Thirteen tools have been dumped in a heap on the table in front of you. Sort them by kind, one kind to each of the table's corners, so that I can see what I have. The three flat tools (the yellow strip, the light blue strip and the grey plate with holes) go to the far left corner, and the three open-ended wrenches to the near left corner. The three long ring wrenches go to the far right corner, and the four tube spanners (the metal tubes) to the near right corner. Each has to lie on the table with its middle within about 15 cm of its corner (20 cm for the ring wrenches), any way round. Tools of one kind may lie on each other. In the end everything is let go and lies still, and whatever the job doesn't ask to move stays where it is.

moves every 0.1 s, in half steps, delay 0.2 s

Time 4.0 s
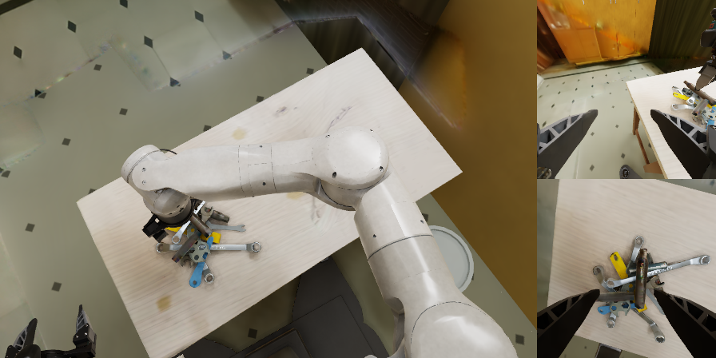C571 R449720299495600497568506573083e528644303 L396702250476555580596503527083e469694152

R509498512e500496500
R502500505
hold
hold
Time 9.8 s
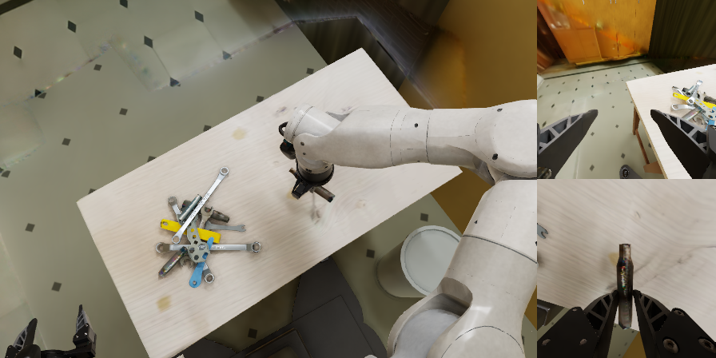C571 R527724322507600495557500582021e582619300 L396702250476555580596503527083e469694152

R630500541499496496490e549484465
R630500541499496497490
R629500543499496497490
R627502542501498498490e502466488
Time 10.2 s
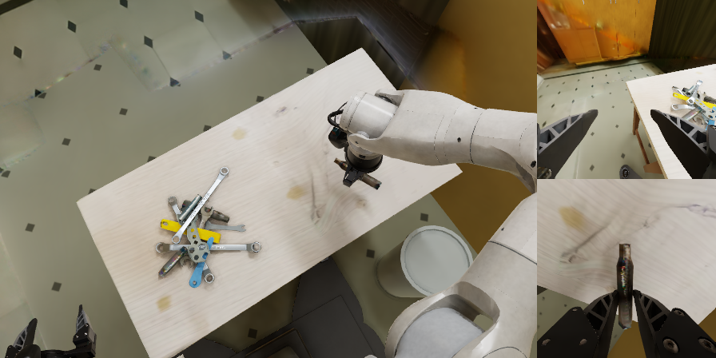C571 R551725329510599494554499584021e591614293 L396702250476555580596503527083e469694152

R629502543501496498490e485460499
R632512542500496494490
R626526540500498494490
R589546524499498497490
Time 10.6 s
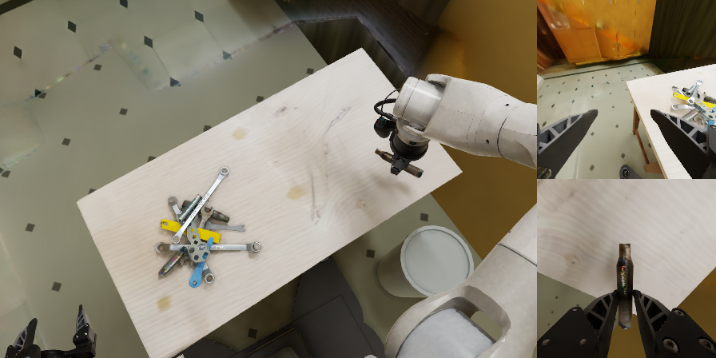C571 R580727337511599493549500587021e593610291 L396702250476555580596503527083e469694152

R555558512499498497490
R519552505
R507540505
R499526504
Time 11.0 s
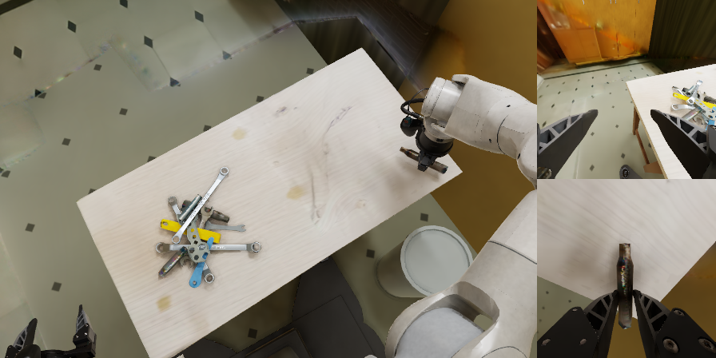C571 R596736342514599493548500588021e592616293 L396702250476555580596503527083e469694152

R499518504
R496506505
R496500505
R496500505
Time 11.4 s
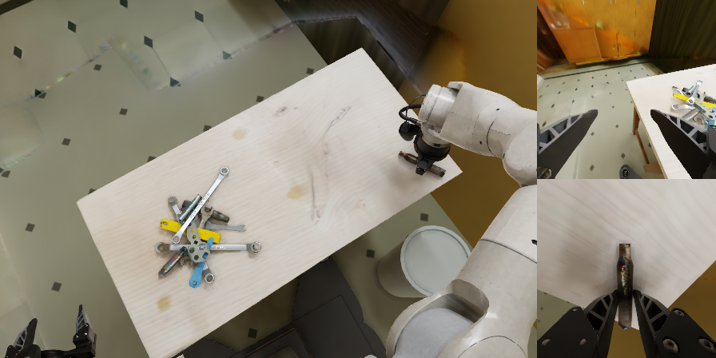C571 R597741341514599492548500588021e590620295 L396702250476555580596503527083e469694152

R496500505
R497500503
R497500503
R497498503
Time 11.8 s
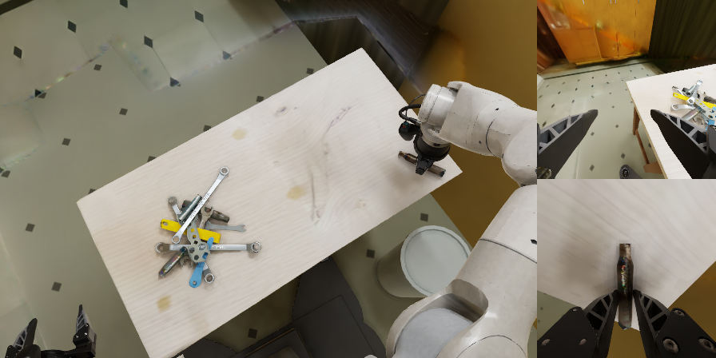C571 R597742342514599492548500588021e590620295 L396702250476555580596503527083e469694152

R497500503
R497500503
R497500503
R497500503
R497500501
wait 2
R500498500500500500514
R500498500500500500509
R500496500500500500507
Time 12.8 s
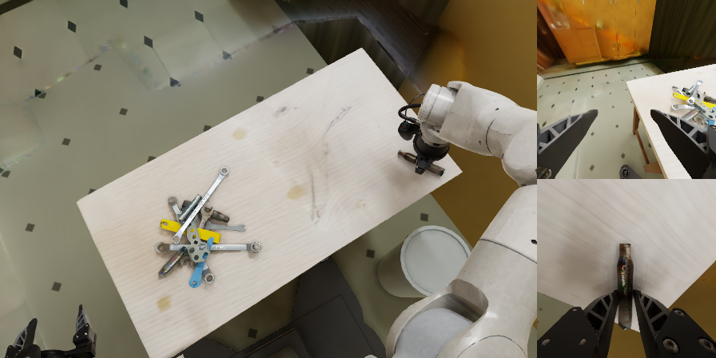C571 R596742342514599493548500588021e590620295 L396702250476555580596503527083e469694152

hold
R501478498
R499458497497496501500
R468434499496486505500
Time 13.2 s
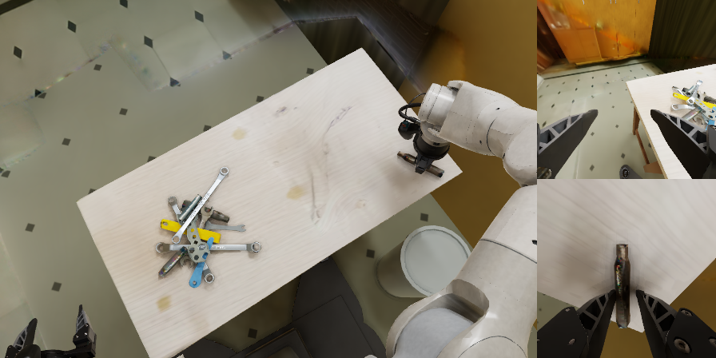C571 R596741342514599493548500588030e590619295 L396702250476555580596503527083e469694152

R444420497493478508500
R405438493491470512500
R381464488491464512500
R366484481491460514500
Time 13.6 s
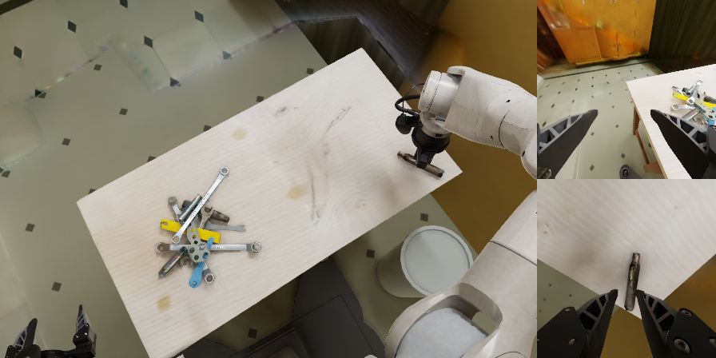C571 R589728341511599490537506593030e590611293 L396702250476555580596503527083e469694152

R367492479491460514500
R368496477488460515500e434486529
R367496479488458515500e428488529
R372498479490456516500
